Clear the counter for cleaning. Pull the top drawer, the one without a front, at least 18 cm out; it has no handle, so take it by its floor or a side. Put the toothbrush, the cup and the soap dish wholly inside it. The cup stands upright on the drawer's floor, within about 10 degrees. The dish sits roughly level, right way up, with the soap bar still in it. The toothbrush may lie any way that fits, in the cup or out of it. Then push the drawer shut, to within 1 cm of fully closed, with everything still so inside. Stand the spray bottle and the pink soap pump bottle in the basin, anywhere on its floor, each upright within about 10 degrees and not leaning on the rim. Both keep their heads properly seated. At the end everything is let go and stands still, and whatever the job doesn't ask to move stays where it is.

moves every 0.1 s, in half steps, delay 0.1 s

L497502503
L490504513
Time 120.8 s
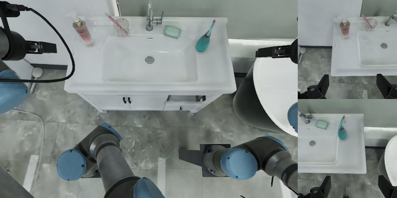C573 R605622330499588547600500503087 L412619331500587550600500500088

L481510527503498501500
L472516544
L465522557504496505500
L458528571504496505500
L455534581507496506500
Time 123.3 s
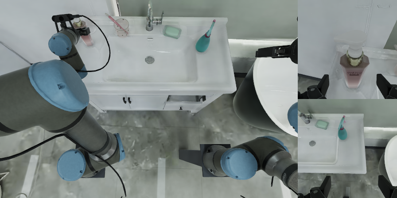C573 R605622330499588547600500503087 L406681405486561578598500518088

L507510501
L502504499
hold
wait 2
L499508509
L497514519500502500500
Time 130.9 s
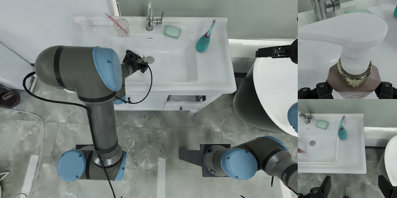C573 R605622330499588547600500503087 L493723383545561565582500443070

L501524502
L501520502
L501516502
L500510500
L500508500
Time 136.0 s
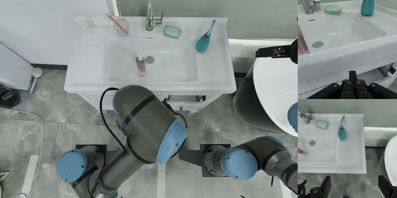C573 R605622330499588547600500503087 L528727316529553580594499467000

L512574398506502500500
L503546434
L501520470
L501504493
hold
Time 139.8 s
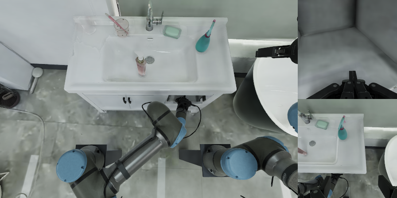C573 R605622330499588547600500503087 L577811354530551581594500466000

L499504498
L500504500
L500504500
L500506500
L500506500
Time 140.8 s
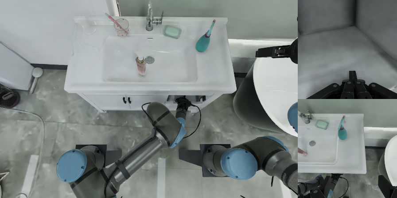C573 R605622330499588547600500503087 L578813354530550581594500466000

L499498498
L500496500
L500494500
L500494500
L503494501
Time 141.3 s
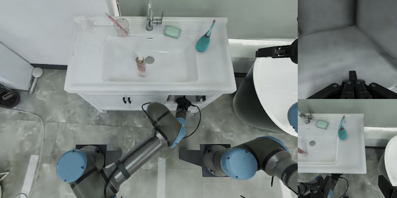C573 R605622330499588547600500503087 L577813354529551581594500466000

L503494503
L503500503
L503506501
L501508497
L497508493
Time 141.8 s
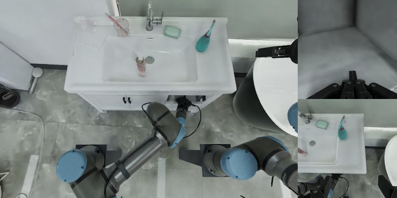C573 R605622330499588547600500503087 L578813354530550581594500466000

L499506481
L499506470
L498506462
L498506462
L498504462
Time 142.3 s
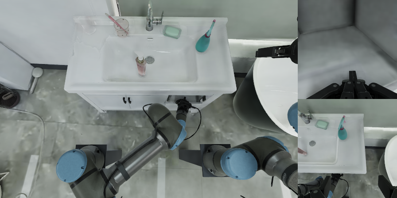C573 R605622330499588547600500503087 L578813350530550581594500466000

L498506464
L498506462
L498506473
L499506470
L499506470
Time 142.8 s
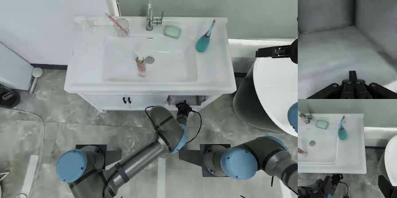C573 R605622330499588547600500503087 L578813343530550581594500466000

L498506462
L498506462
L498506462
L498506462
L498506462
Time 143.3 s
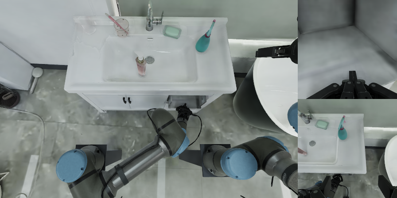C573 R605622330499588547600500503087 L578813336530550581594500466000

L498506473
L498506473
L499506470
L498506462
L498506462
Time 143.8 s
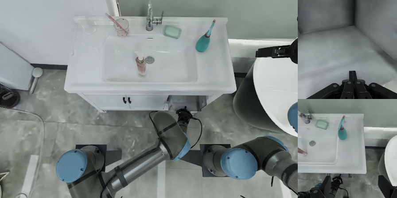C573 R605622330499588547600500503087 L578813330530550581594500466000

L498506462
L498506462
L498506462
L498506473
L498506473
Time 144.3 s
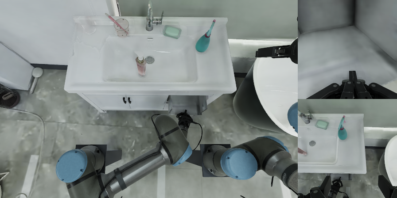C573 R605622330499588547600500503087 L578813322530550581594500466000

L499506470
L498506462
L498506462
L498506462
L498506462
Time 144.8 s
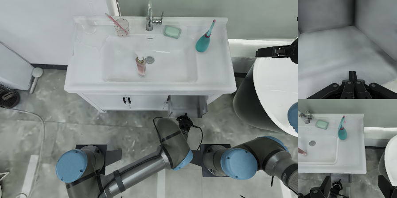C573 R605622330499588547600500503087 L578813316530550581594499466000

L498506462
L498506473
L498506473
L499506470
L498506462
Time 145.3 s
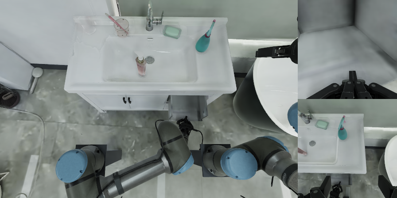C573 R605622330499588547600500503087 L578813310530550581594499466000

L498506462
L498506464
L498506464
L496506465
L497506471
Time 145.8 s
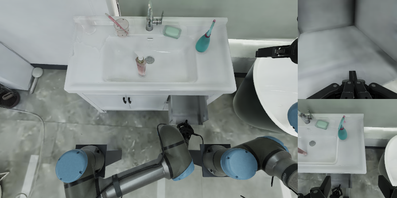C573 R605622330499588547600500503087 L578813302530550581594499466000

L497506476
L497506477
L496506480
L497506486
L498506490
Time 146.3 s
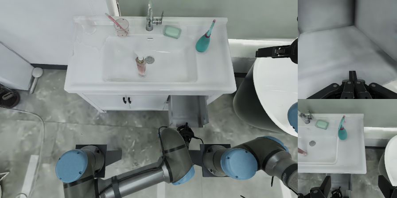C573 R605622330499588547600500503087 L578813298530550581594499466000

L496474491
L497440493
L499442498
L503472501
hold
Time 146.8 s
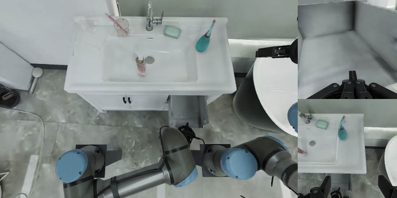C573 R605622330499588547600500503087 L578805297529551581594500466000

hold
hold
hold
L489460505500500500514
L480418508500500500505
L467382514500500500512
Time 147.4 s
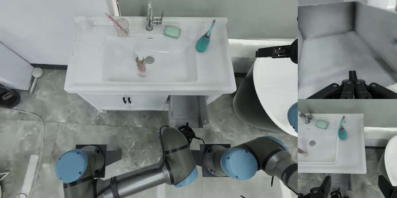C573 R605622330499588547600500503087 L576802297529551581594500466006

L461380516
L452378515502500499513
L450378516502500499508
L452378515499500498514
L450380516499500498508
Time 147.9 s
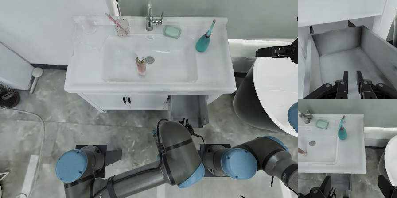C573 R605622330499588547600500503087 L566776300530550581594500466020

L450378514500500500515
L450378516502500499508
L446384522499496498513
L442390528499492498506
L432398539500486496505
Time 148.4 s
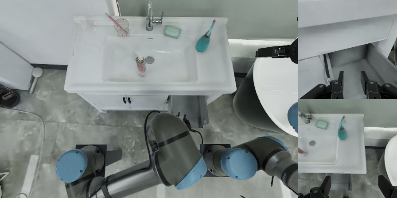C573 R605622330499588547600500503087 L555750304529550581594499467037

L428404546500482496500
L420410554500478494500
L419412557500476494500
L416414558500476494500
L418414557501476493500
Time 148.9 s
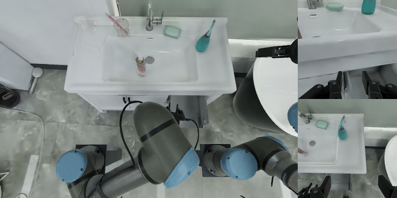C573 R605622330499588547600500503087 L538729315518550585598496481041

L418412557500476494500
L418414557500474494500
L418414557500474494500
L419414555501476493500
L417414555501476493500
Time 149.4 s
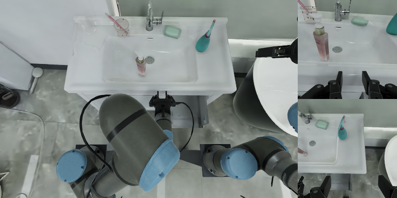C573 R605622330499588547600500503087 L517708329502549587600490503041

L417414555500476494500
L418414557499476492500
L417414555499476492500
L417416555500476494500
L419416555500474494500
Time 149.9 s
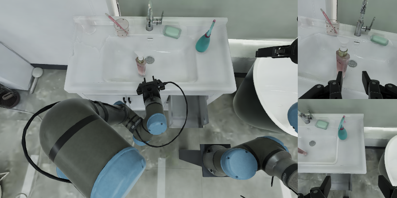C573 R605622330499588547600500503087 L500691341490550586597486519041

L419414557500476494500
L419414555500476494500
L445444535500484496500
L476474516501492497500
hold
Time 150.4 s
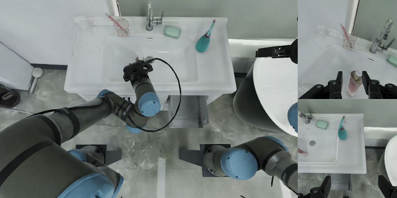C573 R605622330499588547600500503087 L485675352478551583592482535041

hold
hold
L500498511500498500500
L499500546499492498500
L492506596498482494500
L482512646497474493500
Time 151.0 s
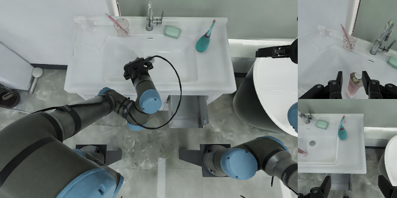C573 R605622330499588547600500503087 L485675356476551583591481538041

L466520682498466490500
L449528704498462490500
L427538718498458490500
L408546714498458490500
L393552699499458492500
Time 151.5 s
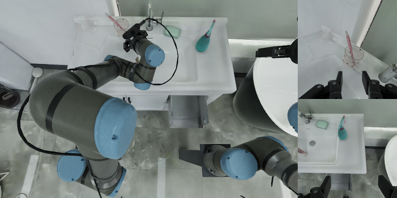C573 R605622330499588547600500503087 L474681399459555573575476561041

L390554674499462492500
L395552644500466494500
L412544607500474494500
L439530563501484497500
L472514527499494498500
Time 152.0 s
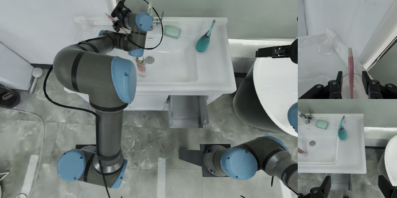C573 R605622330499588547600500503087 L452691433444557560555472578041

L491504506
hold
hold
hold
hold
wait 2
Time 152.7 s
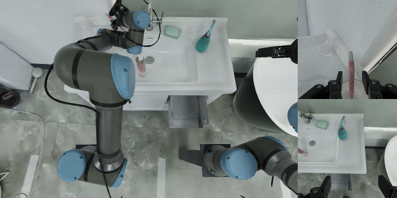C573 R605622330499588547600500503087 L450692435444558559554472579041

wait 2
L496506506
L489512511500502500500
L485518517
L485520517500504500500
L485522517
L485520517
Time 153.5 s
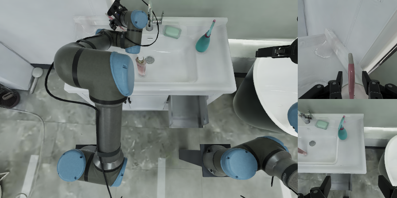C573 R605622330499588547600500503087 L448694438445558560555472578041

L485520517
L485520517
L486518514
L490516513
L493512509
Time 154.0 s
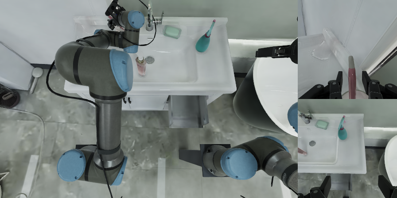C573 R605622330499588547600500503087 L444698441445558560556472578041

L496510506
L497508503
L499506503
L499504503500502500460
L499504503500502500460
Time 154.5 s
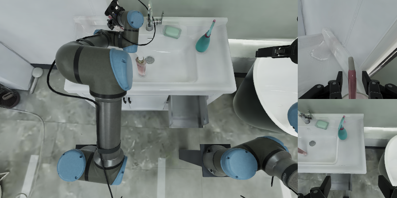C573 R605622330499588547600500503087 L444699442445558560556472578040

L500504500500500500461
L500504500500500500475
L500502500500500500490
L501502502500500500490
L500502500500500500490
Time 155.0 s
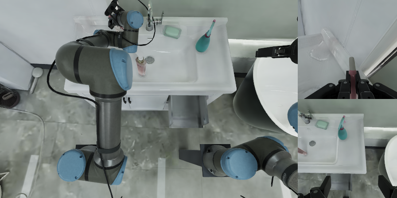C573 R605622330499588547600500503087 L443699442445558561556471578011

hold
hold
hold
hold
L500466500
L500432500
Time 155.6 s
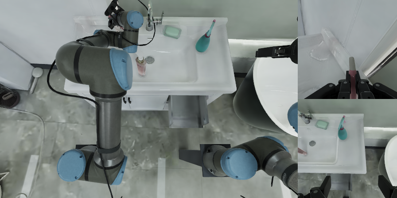C573 R605622330499588547600500503087 L443699442445558561556471578011

L500400500
L500392500
L507396491
L516398481501502502490
L534406460502504504490
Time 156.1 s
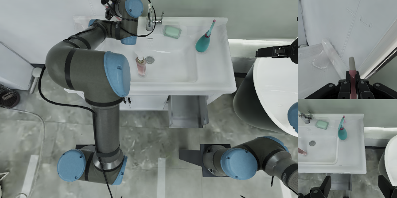C573 R605622330499588547600500503087 L444680441445558560556472578011

L545412445500506504490
L553418433500506504490
L555418432499506503490
L556418430500506504490
L558418429500508504490
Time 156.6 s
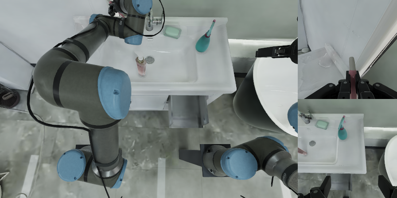C573 R605622330499588547600500503087 L454662429446557562560475576011

L557418427500508504490
L557418427499508503490
L535444453
L515472479
L500496500
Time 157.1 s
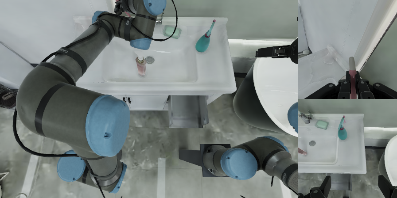C573 R605622330499588547600500503087 L465647415448557564565477573011

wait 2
L508502499499502503490
L533516491496510506490
L572536480489522511490
L612560463483536516490
L644578446478546520490
L670594424476556525490
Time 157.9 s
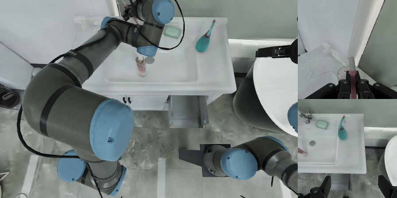C573 R605622330499588547600500503087 L479653411454558568576487563011

L688604404473564528490
L698614381471572535490
L700620356472578537490
L695624332474584541490
L684622315476586542490
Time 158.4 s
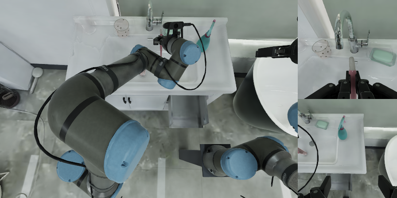C573 R605622330499588547600500503087 L521677385477564574597518515011

L669620300479588545490
L648614291483586544490
L626610285487584542490
L602600288491580541490
L578590298492576538490
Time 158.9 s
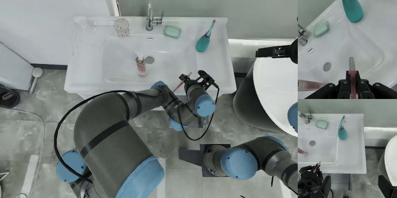C573 R605622330499588547600500503087 L556703340503571571574546450011

L558578314495570535490
L540568339497560529490
L526554368499548524490
L516540401499536518490
L507524439500522511490
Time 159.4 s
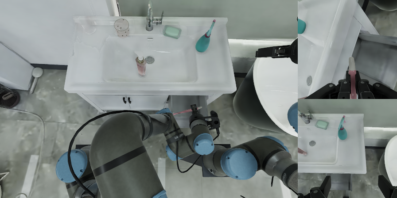C573 R605622330499588547600500503087 L567718303518576563530557423011

L504512472500510504490
L501504493
hold
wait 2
L507510506499502503490
L524540523498506505490
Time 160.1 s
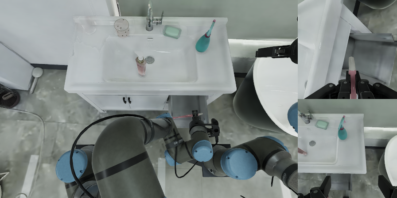C573 R605622330499588547600500503087 L567721297520576561522557421011

L549582547496512510490
L568628572495520513490
L575666588492524516490
L568698598492528518490
L555718598492528518490
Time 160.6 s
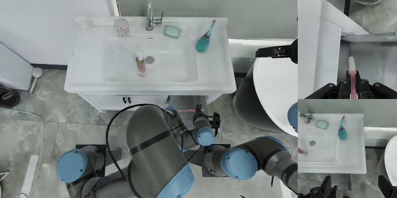C573 R605622330499588547600500503087 L580745311520581556507555417011

L536728593492530518490
L517720579493528516490
L502698564495526513490
L494656543495520509490
L493598526497512503490
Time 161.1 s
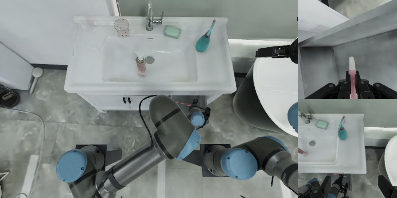C573 R605622330499588547600500503087 L586792329521586547482551416011

L496546510
L497512503
hold
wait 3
L501508502
L503516507
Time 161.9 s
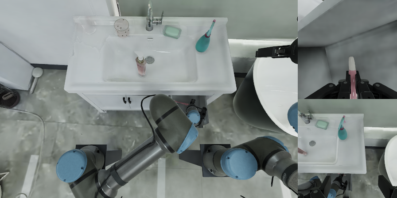C573 R605622330499588547600500503087 L585801332522586545479550416011

L506522510
L507522512
L506524510
L505522511
L505524511
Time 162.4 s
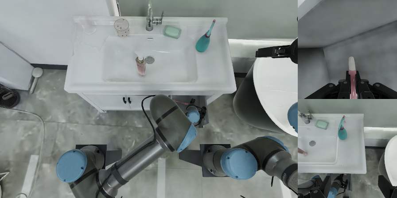C573 R605622330499588547600500503087 L586805334522586545479550416011

L505522511
L505520511
L503516507
L502512506
L502510504
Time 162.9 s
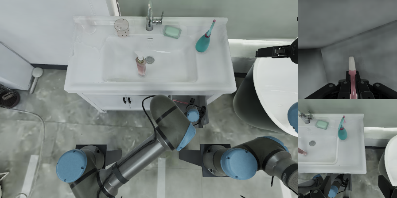C573 R605622330499588547600500503087 L587810336522586545479550416011

L502506504
L501504502
L500502500499500503518
L500502500499500503518
L500500500500500500518
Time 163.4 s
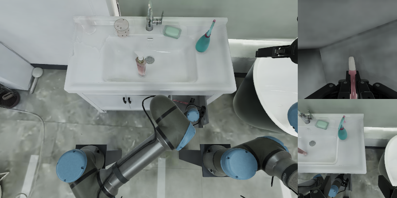C573 R605622330499588547600500503087 L587811336522587545478549416015

L503496501502500499509
hold
hold
hold
hold
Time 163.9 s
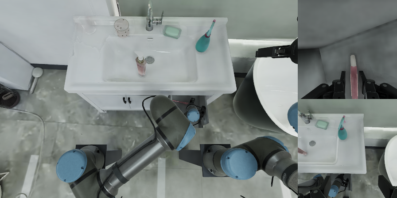C573 R605622330499588547600500503087 L587811336521586546478550416029

hold
hold
hold
L489466483
L478434466
L455404453
